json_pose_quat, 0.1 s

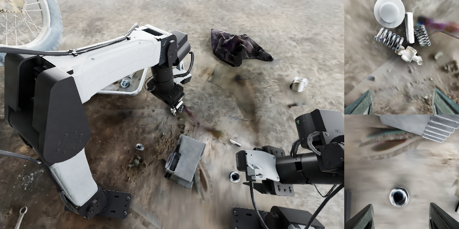R 123 -172 110, 0 50 -87, 100 3 2, 54. L 341 75 88, 1 0 -100, -58 -81 -1, 60. Camera 52 -2 562, 44 10 -89, 11 -99 -5
{"right": {"position": [0.123, -0.172, 0.110], "rotation": [0.181, -0.669, -0.696, -0.185], "gripper": 0.054}, "left": {"position": [0.341, 0.075, 0.088], "rotation": [0.001, -0.952, 0.305, -0.007], "gripper": 0.060}}

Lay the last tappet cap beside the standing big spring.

{"left": {"position": [0.380, 0.058, 0.088], "rotation": [-0.002, -0.974, 0.224, -0.014], "gripper": 0.059}}
